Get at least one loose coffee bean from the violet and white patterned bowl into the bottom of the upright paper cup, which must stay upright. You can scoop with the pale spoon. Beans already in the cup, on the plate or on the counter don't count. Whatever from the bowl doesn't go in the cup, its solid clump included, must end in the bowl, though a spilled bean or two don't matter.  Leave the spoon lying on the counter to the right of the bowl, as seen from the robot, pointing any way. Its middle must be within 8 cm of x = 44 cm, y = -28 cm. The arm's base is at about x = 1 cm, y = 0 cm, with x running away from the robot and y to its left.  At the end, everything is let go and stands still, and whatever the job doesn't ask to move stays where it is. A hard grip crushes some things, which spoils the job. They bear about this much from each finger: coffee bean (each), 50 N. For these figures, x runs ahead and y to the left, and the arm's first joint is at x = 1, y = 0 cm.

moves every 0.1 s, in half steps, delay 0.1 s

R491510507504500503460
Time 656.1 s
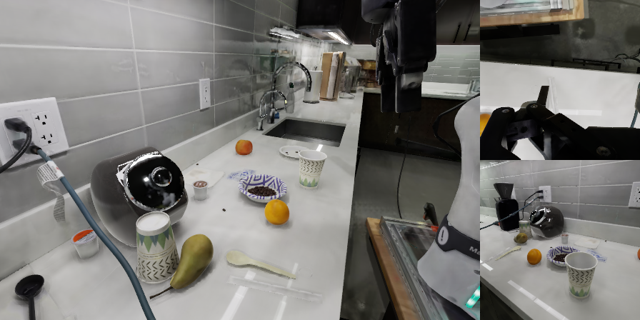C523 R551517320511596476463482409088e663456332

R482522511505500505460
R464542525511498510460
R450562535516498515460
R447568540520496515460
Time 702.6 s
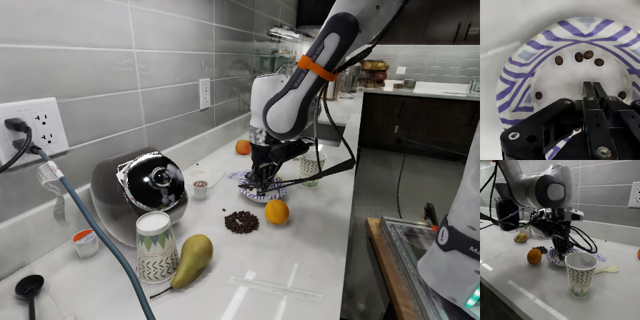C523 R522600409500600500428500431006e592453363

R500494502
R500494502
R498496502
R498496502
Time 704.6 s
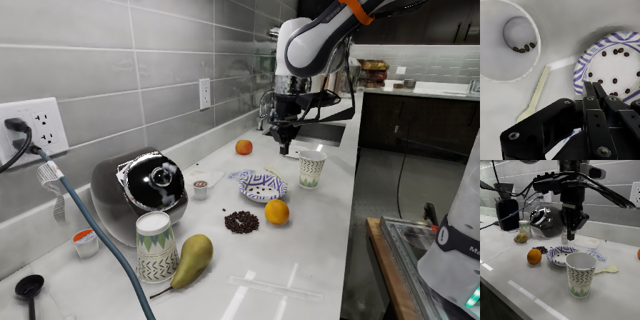C523 R543567421500600498427499431006e617445349

R577490514
R573498515
R572502517
R568502517506500499495
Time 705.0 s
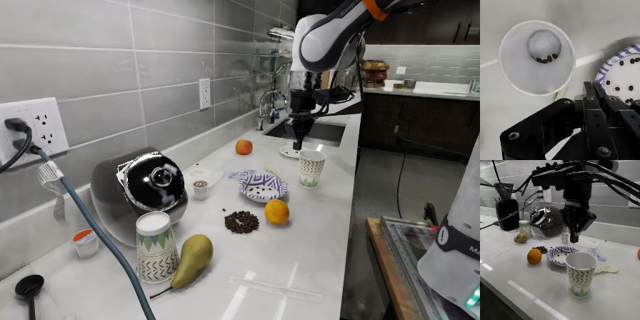C523 R552566424499600497427498432006e622444346

R561500513506500499495
R547498509506500499495
R540498506506500499495
R534500505506500499495
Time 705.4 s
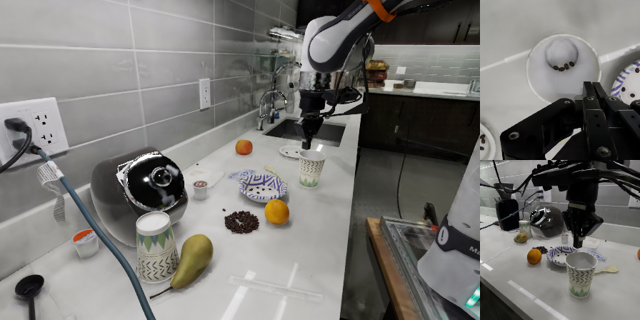C523 R558566426500600497427498432006e624444345

R534500505506500499495
R534500505506498499495
R533500507506498499495
R531500507506498499495
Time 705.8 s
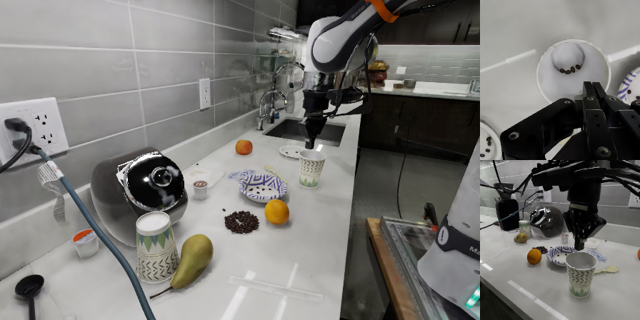C523 R561566427500600497427498432006e625444345

R526500504
R520500501
R516500498
R514500498
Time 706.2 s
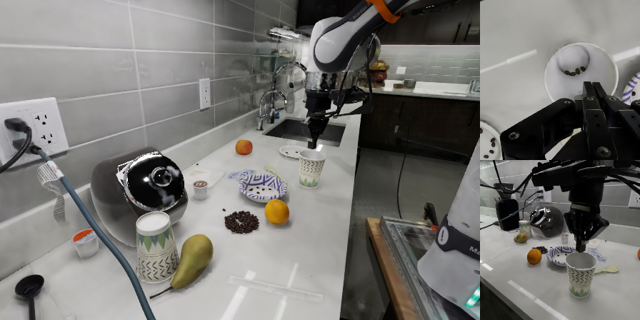C523 R563566428500600497427499432006e625444344

R510498500
R506498501
hold
hold
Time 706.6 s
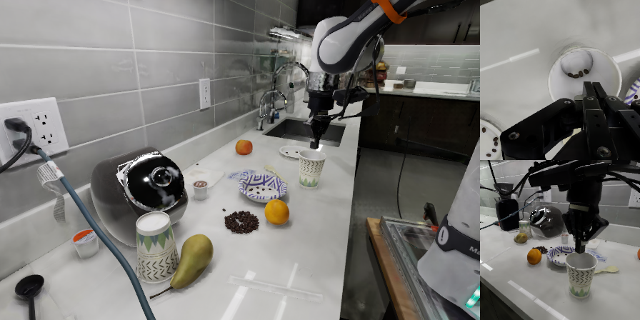C523 R564566427500600500428500431006e627444343

hold
hold
hold
hold
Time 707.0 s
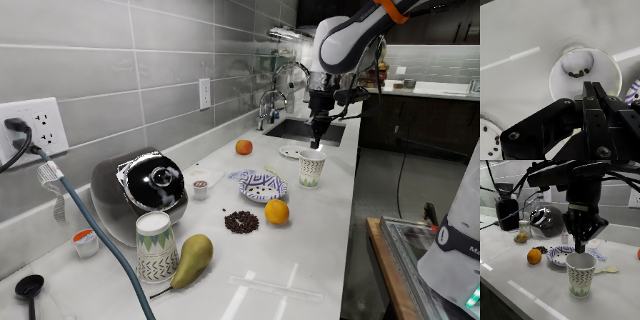C523 R564566427500600500427500432006e627444343

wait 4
R497520504
R497536508
R497554506
R499562504
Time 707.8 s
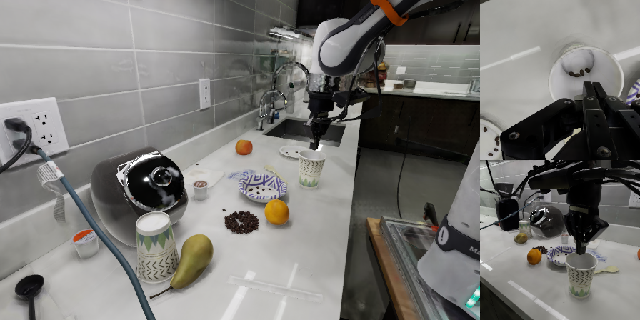C523 R564569428500600501427500432006e626444344

R500560502
R500550502
R500536502
R498528502
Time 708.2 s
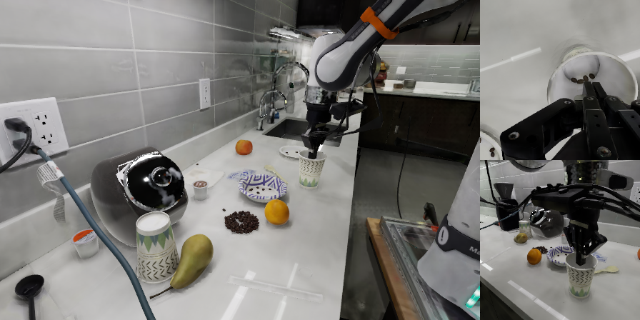C523 R564577428501600501427501432006e622444348

R498524500
R498522498
R498522498
R498524498
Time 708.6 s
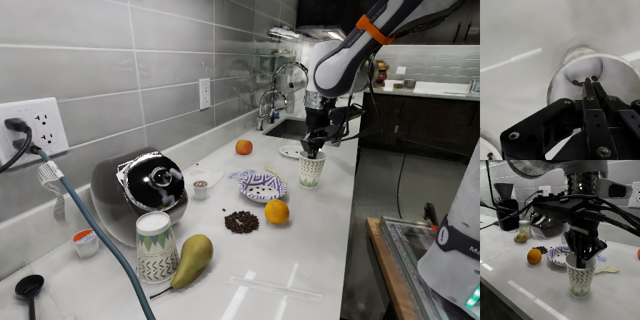C523 R564579429501600501427501432006e620445351

R498522498
R498516498
R498510498
R496506497497500504514
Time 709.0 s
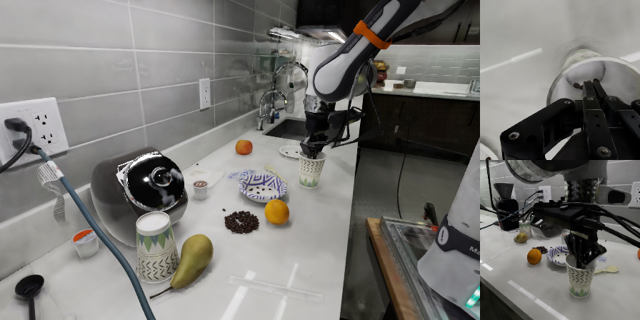C523 R564582429501600501427502432006e618445352

R497504495497500504508
R497502495497500504507
R497502495
R497502495
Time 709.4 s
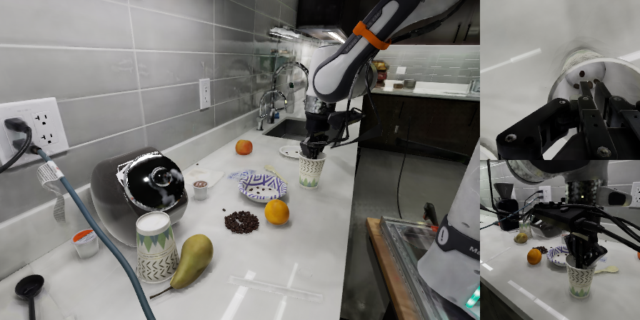C523 R564582429500600500426500432013e618445352

R496500497
hold
hold
hold
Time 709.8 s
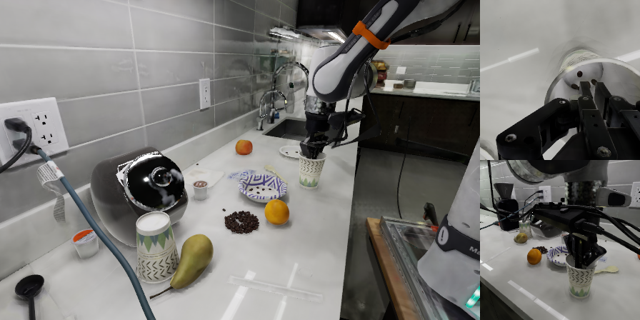C523 R564582428500600500427500432013e619445352

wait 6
R500482500
R500466500
R496428497
R493392493
R474394472497500495500
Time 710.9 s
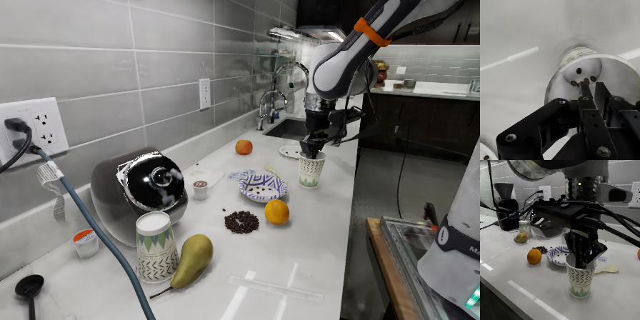C523 R563577429499600500427499432013e621445350

R455410453493500491500
R443436439492502489500
R433464433490504486500
R429482434488506484500
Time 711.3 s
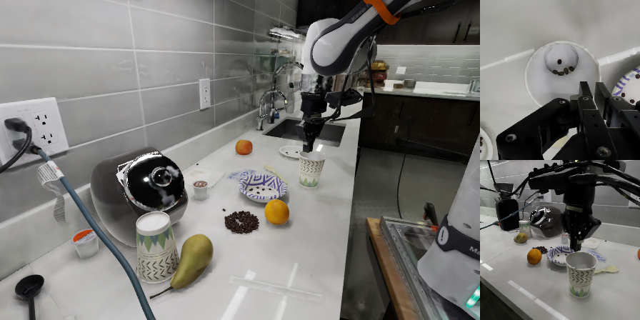C523 R555566422501600497428499430013e624444345

R429492436488506484500
R444498455490506486500
R444508457490506486520
R440514454490506486520
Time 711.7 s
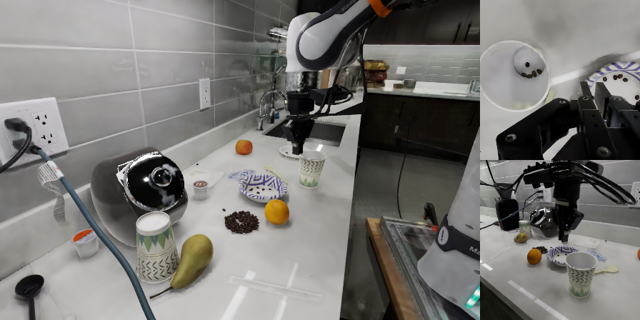C523 R546566413505600492428498431015e620444346

R433518447488506484518
R444514457490506486508
R442518455490506484500
R440522454490506484500
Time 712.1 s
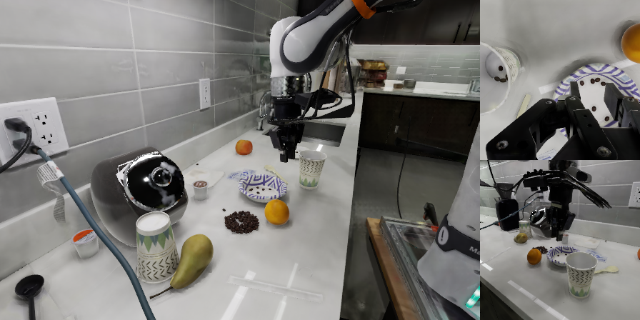C523 R538569405509599488428498431033e614445349

R433526447488506484500
R444522457490506486500
R440524456490506484500
R438526454490506484500
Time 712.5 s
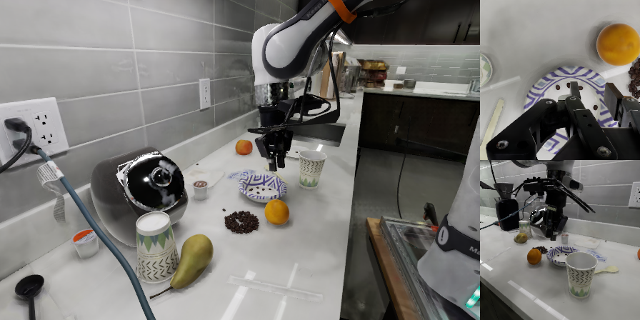C523 R529573398513598483427498431033e606446352

R431528447488506484500
R442522457490504486500
R440524454490504484500
R439524452490504484500
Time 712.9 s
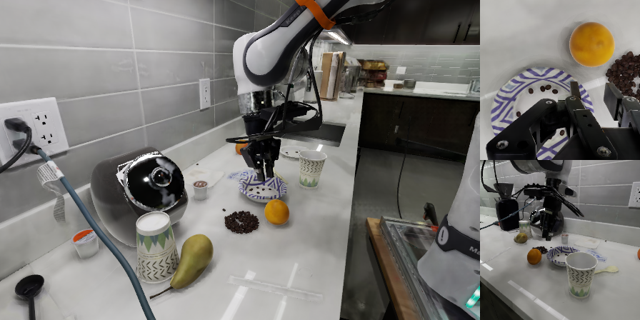C523 R521577391517596479427498431033e598449356

R430526445488506484500
R442522455492506487500
R442522457492506487500
R448520460492506487500
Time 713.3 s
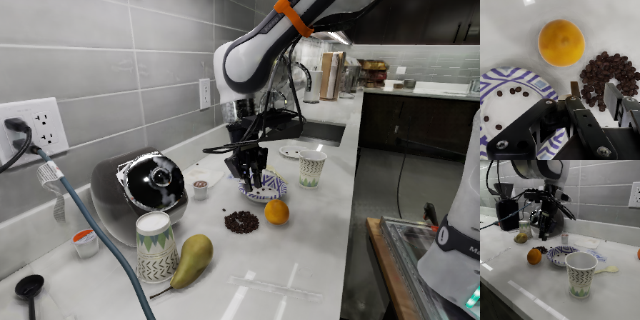C523 R512581384521595475427498432033e590453358

R451516460492506487500
R455514465492504487500
R462512470494504487500
R469510475494504489500
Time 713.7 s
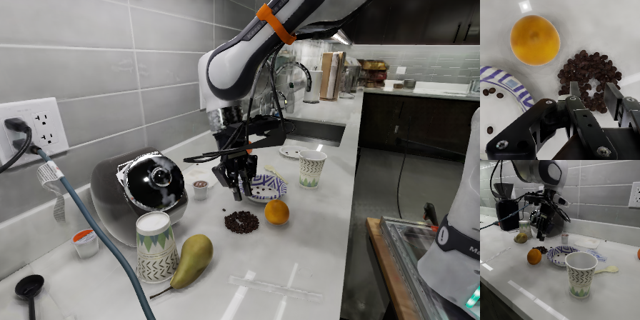C523 R506584379524593472427498432033e584456360

R475506480496506489500
R479504481496506489500
R480502483498506490500
R483500481497504491500
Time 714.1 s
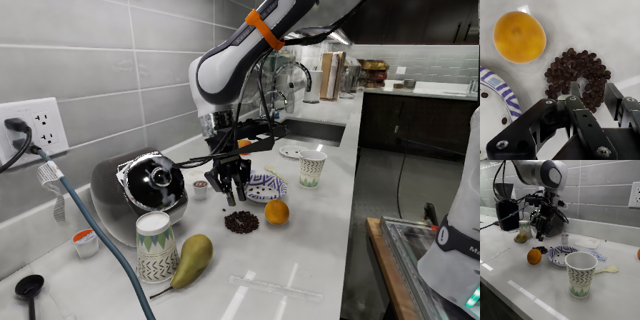C523 R503586377525592470427498432033e580458361

R483500481497504491500
R485500481497504491500
R490498486497504491500
R494498489497506491500
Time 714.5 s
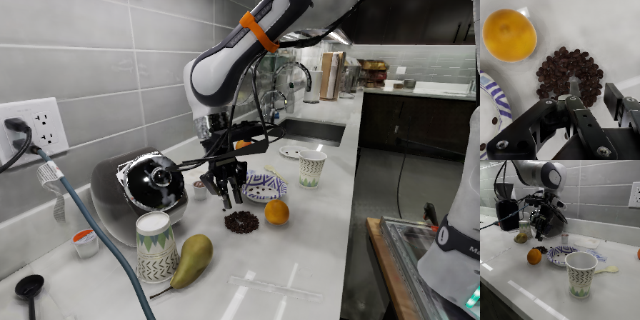C523 R501587375526592470427498432033e579460361

R497496491499506492500
R499494494499506494500
R499494494499504494500
R499494494499504494500
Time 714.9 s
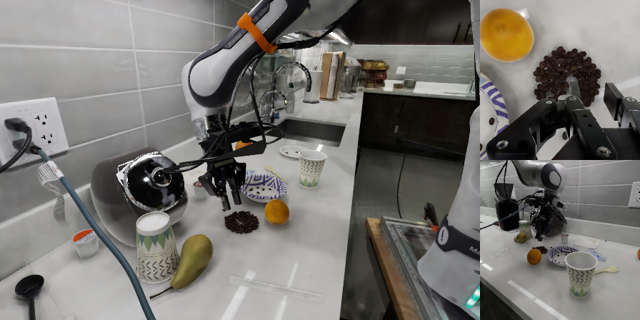C523 R501587375527591469426498432033e578460361

R499494494499504494500
R499496496
R500500500
hold
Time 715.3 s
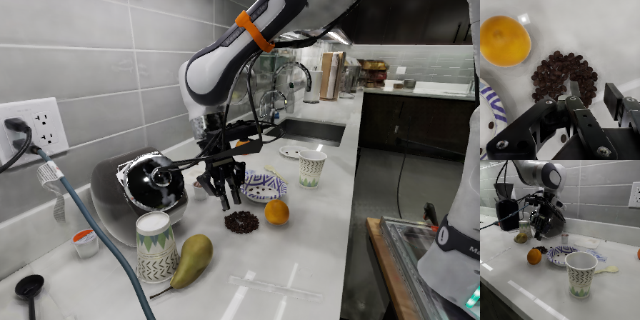C523 R500586374528590468425500434033e577461362

R503502505
R503500505
R501500504
R502498502
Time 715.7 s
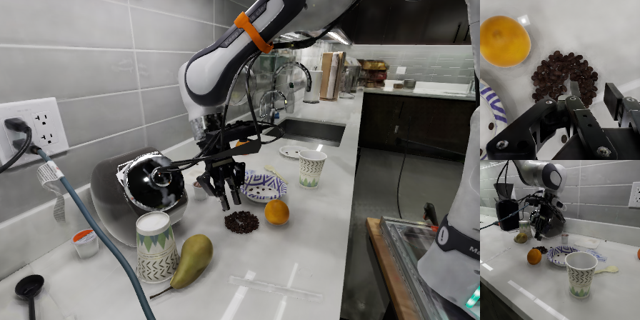C523 R500586374528590468425500434033e577461362

hold
hold
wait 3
R507512495
R514526488500496500500
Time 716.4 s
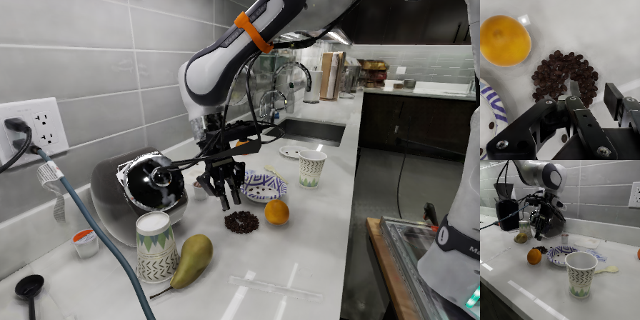C523 R500586374528590468425500434033e577461362

R517542482
R519552481500494502500
R515552484502494502500
R509548491501496504500
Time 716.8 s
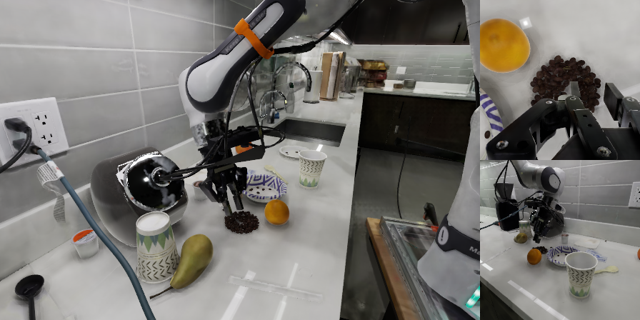C523 R502591372530590468426501433033e576462362

R505542497501496504500
R502532498501498504500
R502528500501498504500
R502524500503498505500
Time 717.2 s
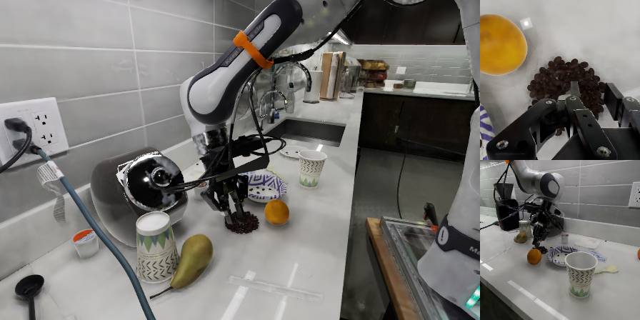C523 R503595371531589468426501432033e574463363

R502524500503498505500
R502526500503498505500
R502526500501498504500
R504528499501498504500
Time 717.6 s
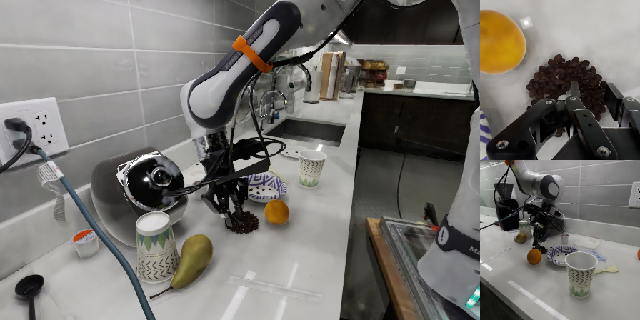C523 R503597372531590468426501433033e574464363

R502522500501496504500
R502518500501496504500
R502514500501498506500
R500512500503498507500
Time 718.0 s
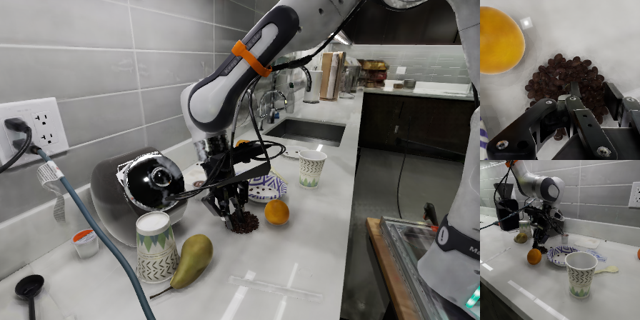C523 R503598371531590468426501432033e573464364

R502512500503498505467
R504510499501498504467
R506510499502498502470
R508512499502500502478
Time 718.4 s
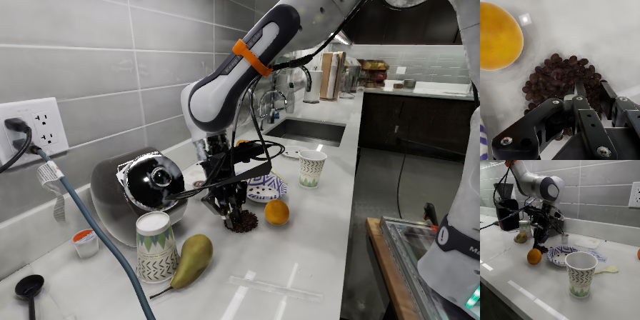C523 R502598372529590469427500432022e573464363

R509512497500500500478
R509512497500500500478
R509512497
R509512497
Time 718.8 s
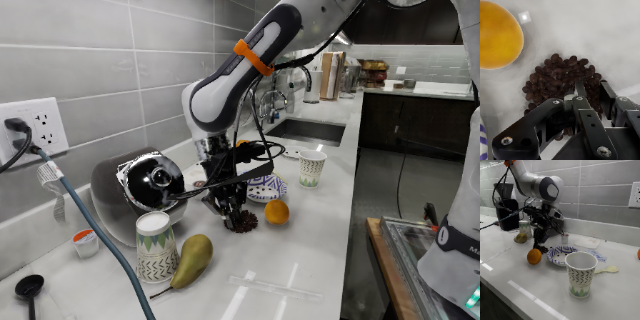C523 R502598372529591469427499431022e574463363

R509512497
R509512497
R509512497
R509512497
R509512497
R509512497
R509512497
R509512497
R509512497
R509512497
R509512497
R509512497
R509512497
R509512497
R509512497
R509502497
R508490499
R506466499
R506444499
R504420499
R506400499
R512394514
R518398527500504498490
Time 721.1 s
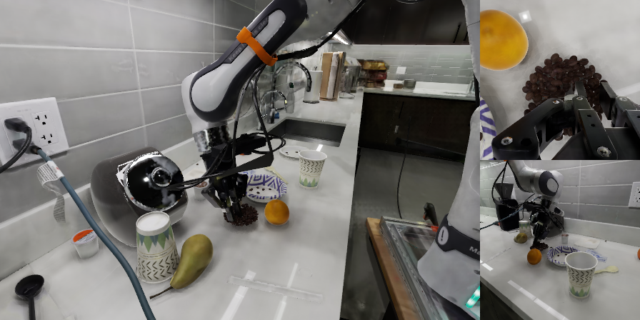C523 R503590372528591470428499431022e577461362

R529422551498506498490
R538446571498506498490
R540466569497506495490
R545478576497506495490
